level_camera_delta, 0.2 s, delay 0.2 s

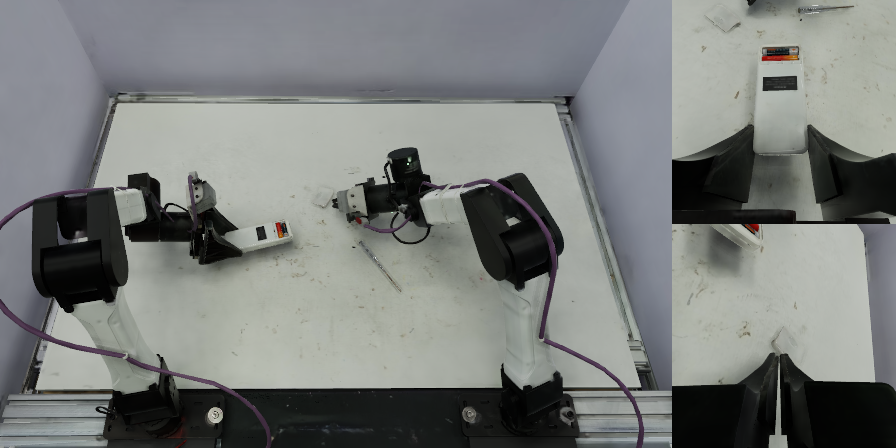R 3 899 590, -92 37 11, -15 -60 79, 0. L -203 886 493, 93 31 17, 24 -20 -95, 54. Camera 939, 0 86 51, 100 0 0

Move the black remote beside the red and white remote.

R500500500500500500501 L495522498520503505459
